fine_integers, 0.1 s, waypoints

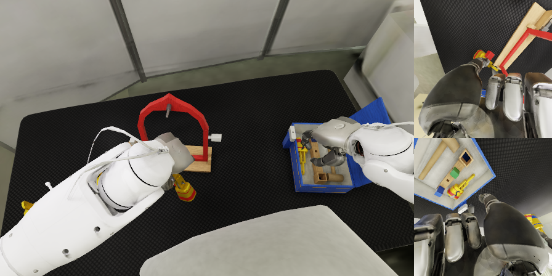R 404 -303 130, 2 4 -100, -99 11 -2, 27, tips -44 -78 199, -39 -110 198, -20 -77 99, -1 -80 93, 17 -86 82. L 412 71 171, 7 20 -98, 79 -60 -7, 15, tips -42 85 193, -42 109 195, -21 76 101, -1 78 95, 16 83 83. Camera 176 45 780, 46 -11 -88, -23 -97 0
40354,-30262,13043,-20734,23041,192,2678,-4396,-7768,19918,-3938,-10968,19814,-1992,-7672,9923,-66,-7995,9276,1690,-8645,8167,41199,7079,17124,-26766,-13148,-2319,1488,-4224,8500,19342,-4183,10904,19452,-2120,7553,10100,-78,7754,9485,1643,8333,8328

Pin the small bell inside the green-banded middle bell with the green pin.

40211,-33854,10838,-21740,23899,-1643,3030,-4365,-7838,19892,-3919,-10917,19795,-1992,-7672,9923,-66,-7995,9276,1689,-8645,8166,41917,6643,13588,-26132,-12727,-6179,0,-4245,8468,19362,-4165,10857,19430,-2121,7554,10099,-80,7756,9483,1643,8334,8327
